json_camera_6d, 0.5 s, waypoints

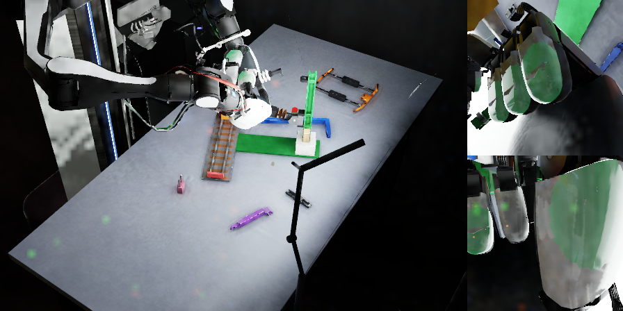R 56 -190 1366, 50 -72 48, -43 -68 -59, 21, tips 34 95 72, 35 48 77, 22 75 8, 38 73 -4, 53 71 -16. L 4 -175 1389, 12 60 -79, 47 67 58, 12, tips 28 -91 77, 26 -52 78, 19 -74 16, 36 -73 4, 52 -73 -7. Camera 1044, 0 -71 -70
{"right": {"position": [0.056, -0.190, 1.366], "rotation": [-0.753, -0.083, 0.653, -0.433, -0.685, -0.586], "gripper": 0.021, "thumb": [0.034, 0.095, 0.072], "index": [0.035, 0.048, 0.077], "middle": [0.022, 0.075, 0.008], "ring": [0.038, 0.073, -0.004], "little": [0.053, 0.071, -0.016]}, "left": {"position": [0.004, -0.175, 1.389], "rotation": [-0.872, 0.446, 0.203, 0.474, 0.666, 0.575], "gripper": 0.012, "thumb": [0.028, -0.091, 0.077], "index": [0.026, -0.052, 0.078], "middle": [0.019, -0.074, 0.016], "ring": [0.036, -0.073, 0.004], "little": [0.052, -0.073, -0.007]}}

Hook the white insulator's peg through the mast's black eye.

{"right": {"position": [0.058, -0.198, 1.375], "rotation": [-0.745, -0.086, 0.662, -0.436, -0.687, -0.580], "gripper": 0.003, "thumb": [0.034, 0.095, 0.072], "index": [0.035, 0.048, 0.077], "middle": [0.022, 0.075, 0.008], "ring": [0.038, 0.073, -0.004], "little": [0.053, 0.071, -0.016]}, "left": {"position": [0.007, -0.176, 1.392], "rotation": [-0.870, 0.450, 0.201, 0.477, 0.662, 0.579], "gripper": 0.000, "thumb": [0.028, -0.092, 0.077], "index": [0.026, -0.052, 0.078], "middle": [0.019, -0.074, 0.016], "ring": [0.036, -0.073, 0.004], "little": [0.052, -0.073, -0.007]}}
